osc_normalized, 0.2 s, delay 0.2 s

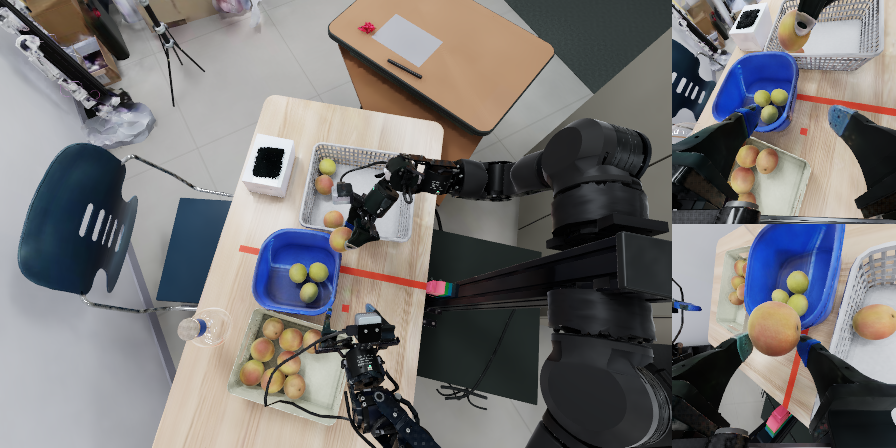R 323 -46 167, 42 63 -66, 19 -77 -61, 48. L 291 105 188, 34 -77 -53, -94 -26 -22, 77. Camera 314 132 850, 6 -29 -95, -98 -20 0

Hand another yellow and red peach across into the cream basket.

[-0.046, 0.067, 0.037, 0.047, -0.037, 0.078, 0.62, -0.015, -0.075, 0.031, -0.087, 0.016, 0.020, -0.67]
